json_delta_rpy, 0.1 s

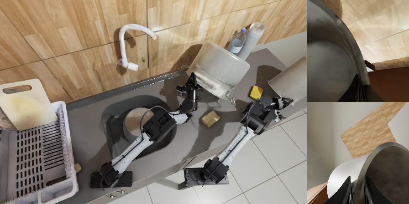R 370 -766 89, 6 -98 19, 55 -13 -82, 20. L 489 -205 196, 89 -8 46, -23 79 57, 6. Camera -89 42 901, 51 -3 -86, -4 -100 1

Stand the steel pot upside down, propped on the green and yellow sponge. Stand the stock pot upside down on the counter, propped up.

{"right": {"position": {"x": -0.8, "y": 1.5, "z": -1.1}, "rotation": {"roll": 0.3, "pitch": 1.2, "yaw": 0.0}, "grip": 0.22}, "left": {"position": {"x": -1.6, "y": 2.2, "z": -2.5}, "rotation": {"roll": -0.5, "pitch": 0.0, "yaw": -0.1}, "grip": 0.00}}
